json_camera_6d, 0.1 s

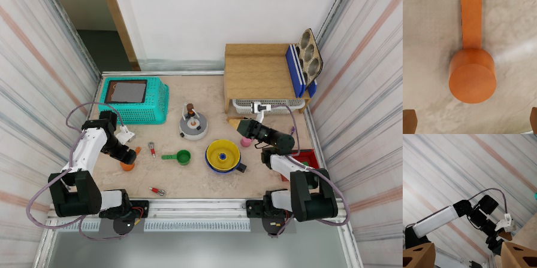R 104 -45 769, -93 -35 -11, -4 -20 98, 46. L -340 98 940, 1 49 87, 91 36 -21, 80. Camera 960, -1 -48 -88
{"right": {"position": [0.104, -0.045, 0.769], "rotation": [0.370, -0.914, -0.169, -0.044, -0.199, 0.979], "gripper": 0.046}, "left": {"position": [-0.340, 0.098, 0.940], "rotation": [0.416, -0.797, 0.439, 0.909, 0.359, -0.210], "gripper": 0.080}}

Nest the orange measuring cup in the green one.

{"right": {"position": [0.104, -0.045, 0.769], "rotation": [0.369, -0.914, -0.169, -0.044, -0.199, 0.979], "gripper": 0.046}, "left": {"position": [-0.339, 0.102, 0.950], "rotation": [0.424, -0.796, 0.432, 0.906, 0.366, -0.215], "gripper": 0.081}}
